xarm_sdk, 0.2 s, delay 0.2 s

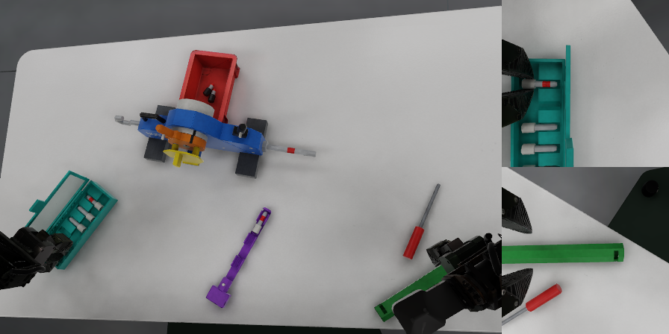R 324 -367 57, -3 5 -100, 83 55 0, 45. L 337 349 22, 10 14 -99, 83 -56 0, 13. Camera 308 -204 862, 23 20 -95, 5 -98 -20
right.set_servo_cartesian([323.9, -367.1, 56.7, -180.0, -3.2, 123.5])
right.set_gripper_position(405)
left.set_servo_cartesian([336.6, 348.8, 22.3, 179.9, -9.8, 55.7])
left.set_gripper_position(114)

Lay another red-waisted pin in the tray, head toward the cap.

right.set_servo_cartesian([324.0, -367.1, 56.8, -180.0, -3.2, 123.5])
right.set_gripper_position(411)
left.set_servo_cartesian([335.9, 348.5, 34.2, 179.9, -9.8, 55.7])
left.set_gripper_position(0)
